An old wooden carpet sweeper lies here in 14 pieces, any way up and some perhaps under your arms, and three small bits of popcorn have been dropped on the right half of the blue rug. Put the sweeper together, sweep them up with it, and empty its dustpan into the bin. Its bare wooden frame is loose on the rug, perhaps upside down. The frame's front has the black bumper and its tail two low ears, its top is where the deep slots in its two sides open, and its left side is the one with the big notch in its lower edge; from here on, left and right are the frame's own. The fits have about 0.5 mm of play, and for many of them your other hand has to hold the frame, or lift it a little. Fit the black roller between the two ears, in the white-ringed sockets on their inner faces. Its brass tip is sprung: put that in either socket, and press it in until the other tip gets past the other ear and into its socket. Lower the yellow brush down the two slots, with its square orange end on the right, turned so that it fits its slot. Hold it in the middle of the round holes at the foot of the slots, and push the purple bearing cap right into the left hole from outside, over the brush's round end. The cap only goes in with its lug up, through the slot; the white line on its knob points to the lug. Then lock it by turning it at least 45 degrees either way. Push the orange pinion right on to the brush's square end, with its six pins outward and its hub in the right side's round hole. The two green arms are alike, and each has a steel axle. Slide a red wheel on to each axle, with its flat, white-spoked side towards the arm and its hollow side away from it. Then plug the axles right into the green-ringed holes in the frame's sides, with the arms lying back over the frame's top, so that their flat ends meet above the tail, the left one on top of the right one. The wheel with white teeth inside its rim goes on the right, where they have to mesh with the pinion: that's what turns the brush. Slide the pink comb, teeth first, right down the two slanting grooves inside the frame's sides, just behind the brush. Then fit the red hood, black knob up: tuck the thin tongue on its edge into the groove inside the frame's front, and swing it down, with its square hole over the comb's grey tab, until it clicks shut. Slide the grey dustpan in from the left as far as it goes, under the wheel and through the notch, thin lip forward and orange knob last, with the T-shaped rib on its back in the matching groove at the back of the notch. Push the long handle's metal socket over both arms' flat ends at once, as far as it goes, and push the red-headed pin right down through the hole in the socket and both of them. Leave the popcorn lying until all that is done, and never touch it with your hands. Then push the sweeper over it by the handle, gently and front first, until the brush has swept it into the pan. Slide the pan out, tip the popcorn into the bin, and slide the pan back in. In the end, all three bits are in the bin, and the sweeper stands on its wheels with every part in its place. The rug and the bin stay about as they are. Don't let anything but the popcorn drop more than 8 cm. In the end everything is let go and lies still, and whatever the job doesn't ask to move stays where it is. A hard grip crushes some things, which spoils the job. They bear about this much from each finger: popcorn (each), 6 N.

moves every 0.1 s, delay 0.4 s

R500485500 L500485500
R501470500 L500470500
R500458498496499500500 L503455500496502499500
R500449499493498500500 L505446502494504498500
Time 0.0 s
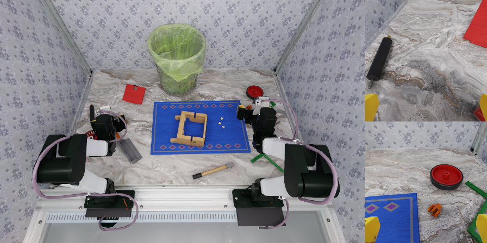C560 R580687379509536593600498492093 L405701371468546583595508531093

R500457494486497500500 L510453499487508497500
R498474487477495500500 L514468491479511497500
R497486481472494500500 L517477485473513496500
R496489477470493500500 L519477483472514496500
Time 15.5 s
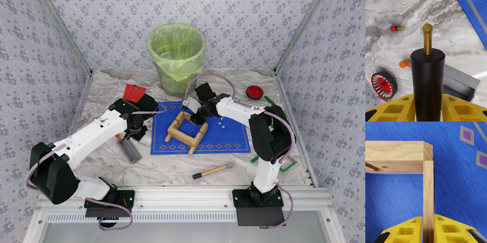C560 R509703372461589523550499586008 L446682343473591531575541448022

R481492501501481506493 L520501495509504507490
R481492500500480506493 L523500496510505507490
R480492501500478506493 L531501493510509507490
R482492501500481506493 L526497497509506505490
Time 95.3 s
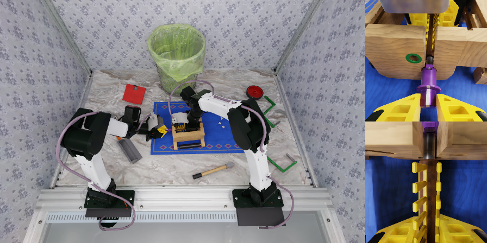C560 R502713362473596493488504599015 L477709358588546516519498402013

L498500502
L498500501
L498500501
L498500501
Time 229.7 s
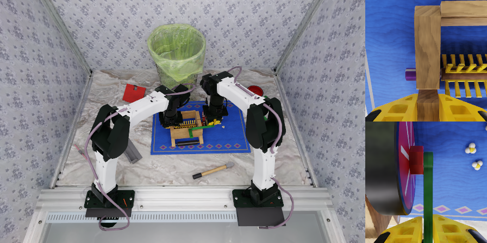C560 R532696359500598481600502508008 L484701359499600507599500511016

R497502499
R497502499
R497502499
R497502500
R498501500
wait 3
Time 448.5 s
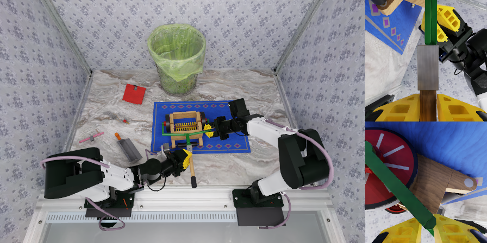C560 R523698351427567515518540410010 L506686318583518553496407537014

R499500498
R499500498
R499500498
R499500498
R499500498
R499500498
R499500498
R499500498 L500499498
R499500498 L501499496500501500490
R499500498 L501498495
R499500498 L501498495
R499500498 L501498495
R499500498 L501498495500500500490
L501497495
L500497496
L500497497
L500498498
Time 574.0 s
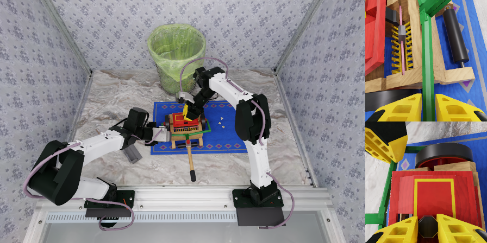C560 R499689365441573467491534593017 L479697346569567527497540409011

R501506493497500499490
R501506493497500499490
R501506493497500499490
R501506493497500499490
R501504494497500499490
R501501495497499499490
R501499496497499499490
R501497497497499499490
R499497495497499499490
R497498492497498498490
R497498490498498497490
R498498489498499496490
R500499489498499496490
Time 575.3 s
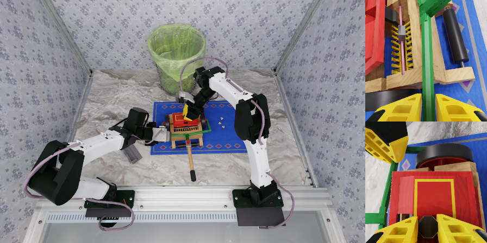C560 R499689365440573466490535593017 L479697346569567527497540409011

R500499488498499496490
R500500488498499495490
R500501489498499495490
R500502489498499495490
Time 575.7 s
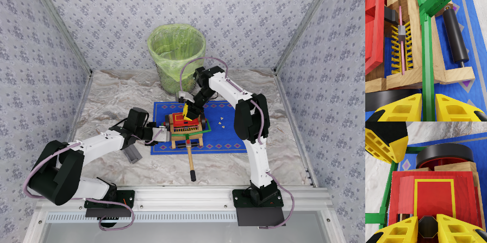C560 R499689365441573466490536593017 L479697346569567527497541409011

R500503489498499495490
R499503489498499495490
R499504489498499495490
R498504489498499496490
R498504489498499496490
R500504491498500497490
R502505492
R502505492
R503505493498500499490
R503506493
R503506492
R501505492
R501505492
R501505492
R501505492
R501505492
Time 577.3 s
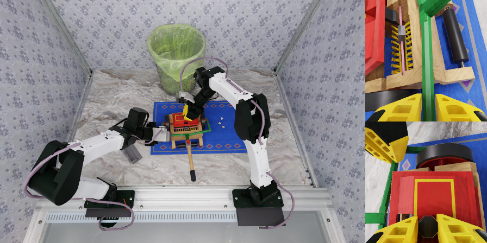C560 R499689365440573466490535593017 L479697346569567527497541409011

R502505492
R502505492
R501505492
R501505491
R501505492
R502505492
R502505492
R501504493498500499490
R501502494
R501499496
R500496497
R499494498
R499493499
R498493496
R496494493500499499490
R497494491499499498490
R498494490499499496490
R499494489498499496490
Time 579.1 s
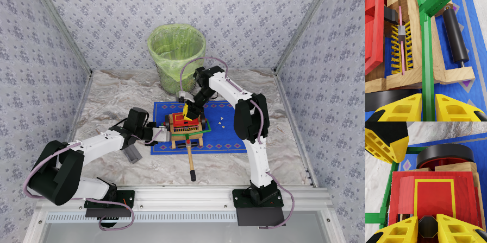C560 R499689365440572465490536593017 L479697346569567527497541409011

R499494488498499495490
R499495489498499495490
R499496489498499495490
R499498489498499495490
R499500489498499494490
R499501488498499494490
R499502488498499494490
R499502488498499494490
R499502488498499494490
R499502489498499494490
R499502488498499494490
R499502489498499495490
R499501489498499495490
R499502489498499495490
R499502489498499495490
R499502489498499494490
R499502489498499494490
R499502489498499495490
R499501489498499495490
R499502489498499495490
R501500493499500496490
R503499496499500497490
R503499497
R503498499500501499490
R504497502501501500490
R503496501
R503495501
R502493499
R502492499
R502491499
R502490499
R502490499
R502490499
R503490500
R503490500
R502490499
R501490499
R501490499
R502491499
R501491499
R501492499
R500492499
R500493501
R498493502502499503490
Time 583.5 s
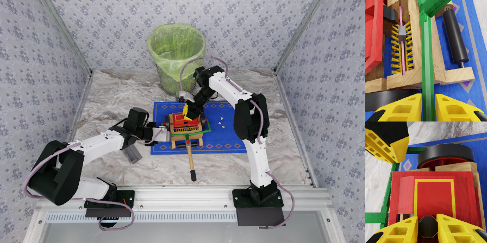C560 R499689365441572465490537592017 L479697346569567527497541409011

R496493503503499504490
R495493503503499505490
R495493504503499504490
R495494504502499504490
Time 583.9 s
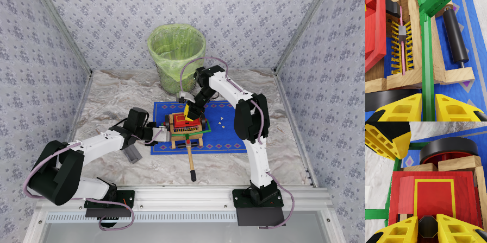C560 R500688364443574464492539592017 L479697346569567527497541409011

R495496503502499504490
R496499501501499503490
R497501500
R498501500
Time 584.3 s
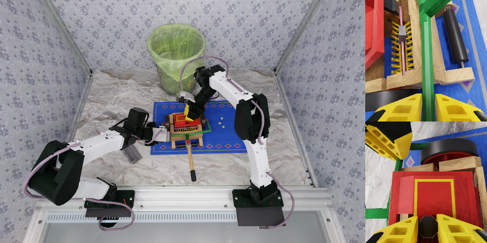C560 R500687364443574465492538592017 L479697346569567527497541409011

R498502500
R499502500
R499502500
R500503500
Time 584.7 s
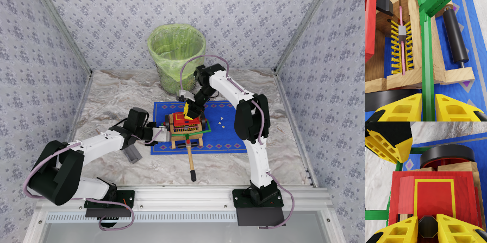C560 R499686364442573465491537593017 L479697346569567527497541409011

R501503499
R501503499
R501503499
hold
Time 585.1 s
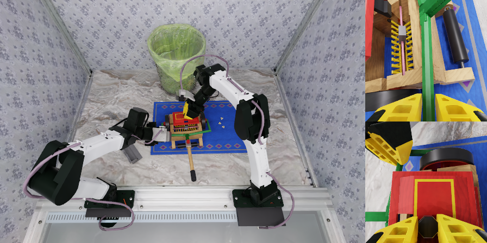C560 R499686365441573466490536593017 L479697346569567527497541409011

hold
hold
R499501497
R498501495500499499490
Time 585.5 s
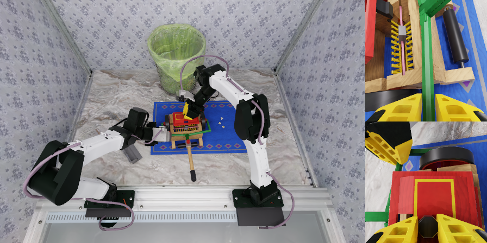C560 R499686365441573465490536593017 L479697346569567527497541409011

R498500493500500497490
R498498493501500496490
R498497492502500496490
R499498494502501495490
R501500497502501495490
R502502501502502495490
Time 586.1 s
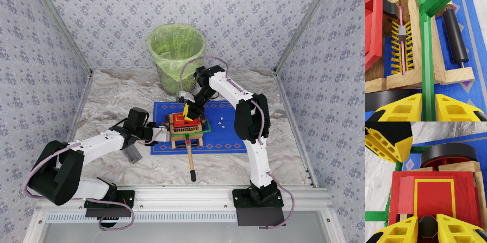C560 R499688364441573464490537592017 L479697346569567527497541409011

R503505501501501495490
R503506501501501495490
R502506501501501495490
R502508501501501495490
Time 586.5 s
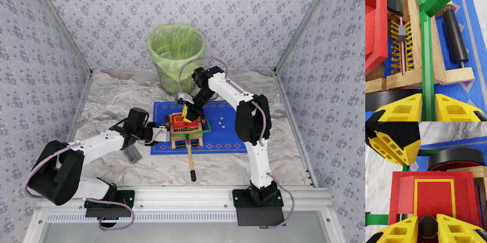C560 R498687361442573464489537592017 L479697346569567527497541409011

R502508501501501495490
R502508501501501495490
R502507501501501495490
R502506501501501495490
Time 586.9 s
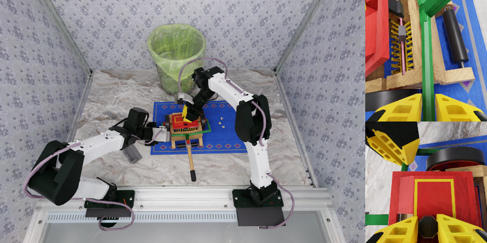C560 R498687361442573465489536593017 L479697346569567527497541409011

R502505500501501495490
R502505500501501495490
R502505500500501495490
R502503500501501496490
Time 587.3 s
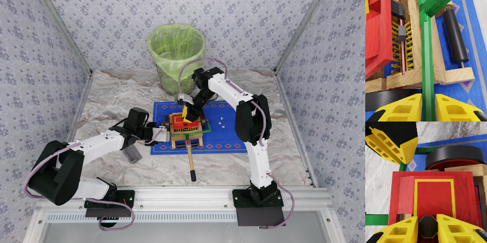C560 R498688362442573465489536593017 L479697346569567527497541409011

R502502501
R502502501
R502502501
R502502501
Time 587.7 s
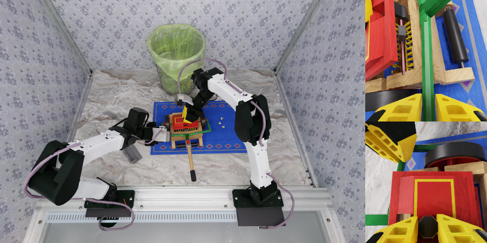C560 R498689361443575465490536593017 L479697346569567527497541409011

R502502501
R502502501
R502502501
R502502501
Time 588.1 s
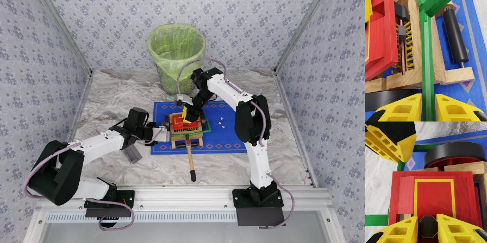C560 R498689361444575466491536593017 L479697346569567527497541409011

R502502501
R504502502499501500490
R505502504499502501490
R505502503499501504490
R504502503499501506490
R504501503498501508490
R504501503497501509490
R504500503497501509490
R504500503498500508490
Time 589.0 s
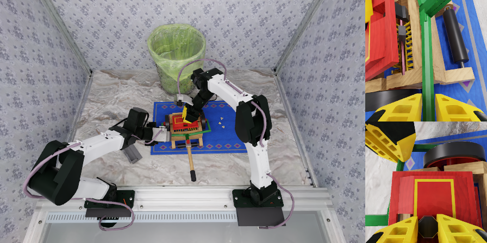C560 R498689361444575466491535593017 L479697346569567527497541409011

R504499503499500506490
R504499503499500505490
R504498503499500504490
R505498503499501504490
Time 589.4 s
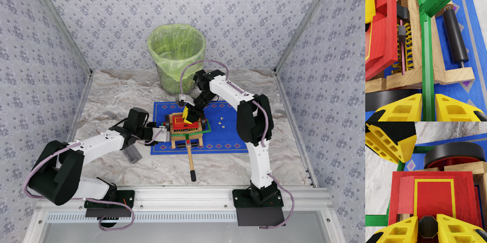C560 R499690361439571466490536593017 L479697346569567527497541409011

R506498503499501504490
R505498502499500504490
R505495503499500504490
R505495503499500504490
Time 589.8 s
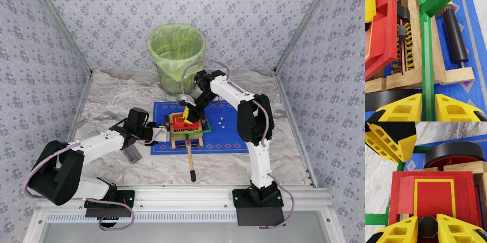C560 R499690362438571466489536593017 L479697346569567527497541409011

R505495503499500504490
R505495503499500504490
R505495503499500504490
R504495502499500503490
R502496501
R500497500
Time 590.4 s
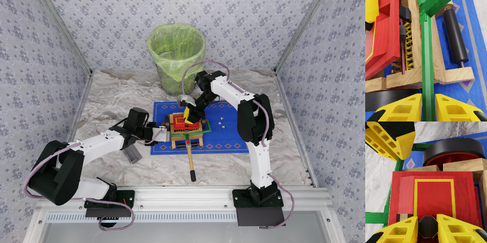C560 R500691362438570466489536593017 L479697346569567527497541409011

R499498500
R499498500
R499498500
hold
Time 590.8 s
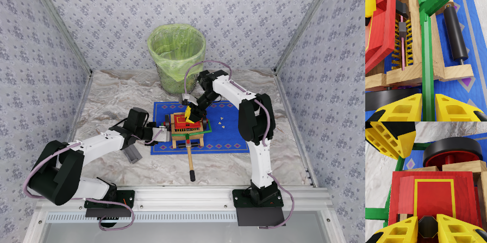C560 R501690362436569465488536593017 L479697346569567528497541409011

hold
hold
R498501500
hold
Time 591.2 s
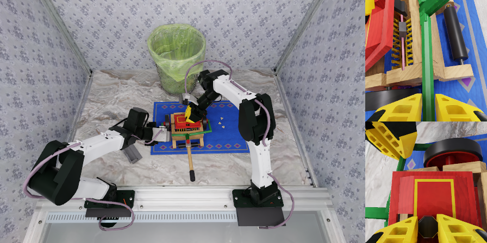C560 R501689362436569465488536593017 L479697346569567528497541409011

R498502500
R498502499
R499502499
R497503498
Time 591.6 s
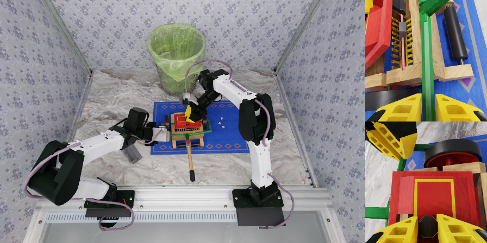C560 R501689363436569465488536593017 L479697346569567528497541409011

R495503497
R495503496500499499490
R495504496500500498490
R495504497500500497490
R496505497501501496490
R496505497501501495490
R496506498502500495490
R497505498502500495490
R497504498503500496490
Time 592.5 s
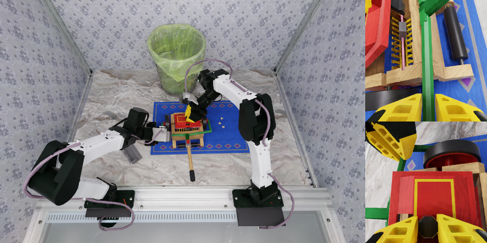C560 R501689363436569466489536593017 L479697346569567528497541409011

R497504499503499497490
R498503499503499497490
R498502499503499498490
R498501499
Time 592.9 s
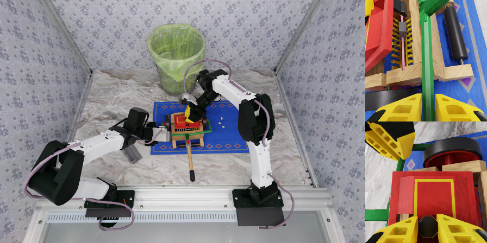C560 R501689362438570466491537592017 L479697346569567528497541409011

hold
R499498499
R499496499
R499495499
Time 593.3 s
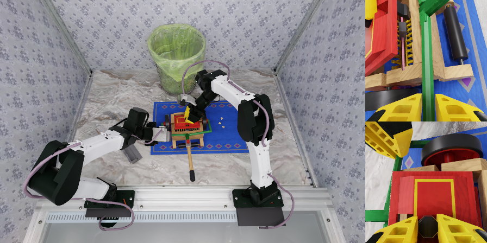C560 R500691362440573466492536593017 L479697346569567528497541409011

R499495499
R499495499
R499496499
R499498499
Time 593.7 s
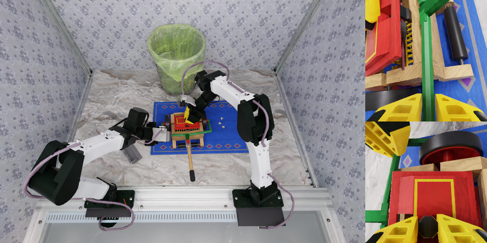C560 R500692362440573467492536593017 L479697346569567528497541409011

hold
hold
hold
R500500500
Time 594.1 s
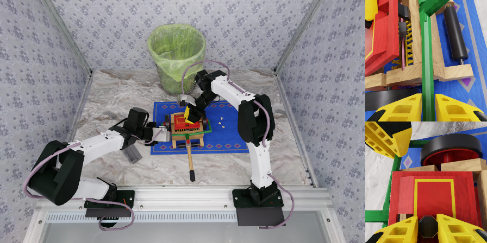C560 R500690362440573468492535593017 L479697346569567528497541409011

hold
R500500502500501501490
R501501504
R502501506501501501490
R502501507502501501490
R502501508503501501490
R502501509503501501490
R502501509503501501490
R501501509503501501490
R501501508503501501490
R501501508503501501490
R501501508503501501490
R501501508503501501490
R501501507
R501501505
R501501504
R502501503
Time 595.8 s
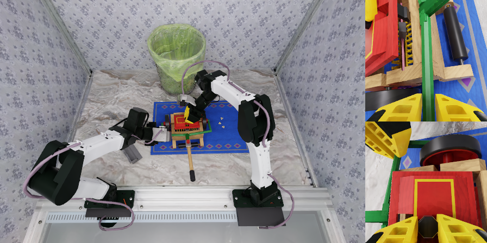C560 R500691362440573468492534594017 L479697346569567528497541409011

R502500501
R502500500
hold
hold
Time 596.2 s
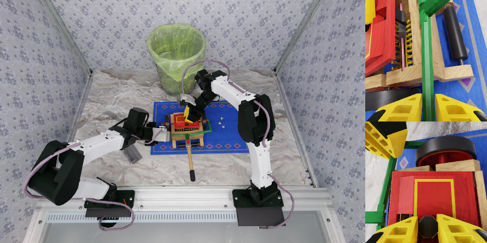C560 R500691364439574470492532594017 L479697346569567528497541409011

hold
hold
R499500499502499500490
R497501497504498500490
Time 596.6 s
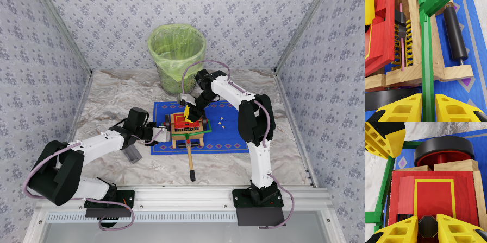C560 R500691364439574470492531595017 L479697346569567528497541409011

R497502498506498500490
R497503498508498500490
R497504498510498500490
R496505499512498500490
R496506499513499500490
R496506499514499500490
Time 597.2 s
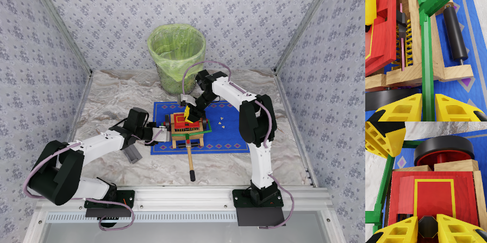C560 R500691364438574472492529595017 L479697346569567528497541409011

R496506500513499500490
R495507503513498499490
R494508505514497499490 L498501502
R494508505515497499490 L498501502
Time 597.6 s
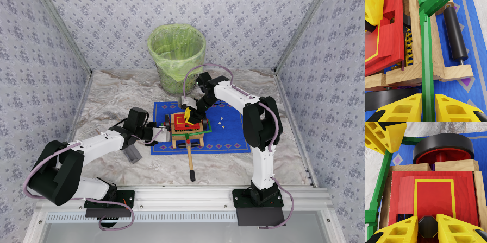C560 R501692363437575479492520598017 L479697346570566527497540409011

R495507504515497499490 L498501502
R495507504514498499490 L498501502
R496508504511498498490 L498501502
R496509504509498497490 L498501502
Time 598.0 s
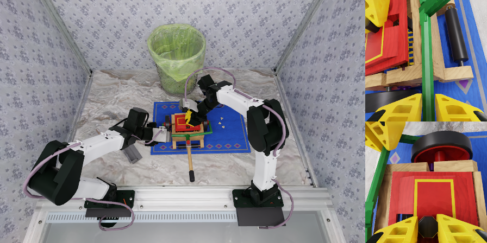C560 R501693362436575485493514599017 L480697345570566526497540408011

R497510504507498496490 L498501502
R498511504506498495490 L498500502
R499513503505498495490
R500514503505498494490
